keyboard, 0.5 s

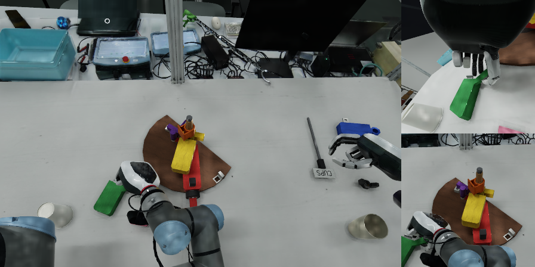R 460 618 300, -97 19 11, 15 24 96, 38, tips -29 109 192, -30 162 193, -52 159 185, -19 106 114, -62 116 85. L -208 810 246, -1 100 1, 39 2 -92, 27, tips -66 -107 175, -63 -154 178, -84 -159 173, -37 -102 119, -79 -117 77. Camera 844, 4 86 50, 100 -5 0

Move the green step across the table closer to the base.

R> z2 L> r4 z14 thumb 0 2 1 index 0 -4 2
